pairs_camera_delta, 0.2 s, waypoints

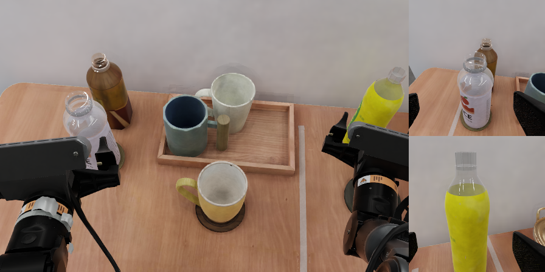R 286 -12 677, 32 -65 69, 94 28 -18, 100. L -196 20 578, -11 -54 83, 99 -11 6, 99. Camera 703, 0 -54 -84

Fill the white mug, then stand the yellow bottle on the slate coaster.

R: position x=+15 y=-31 z=+33 rotation rx=-0.1 ry=+0.2 rz=-0.2 | L: position x=+0 y=+0 z=+0 rotation rx=+0.1 ry=+0.1 rz=+0.7 grip=+1
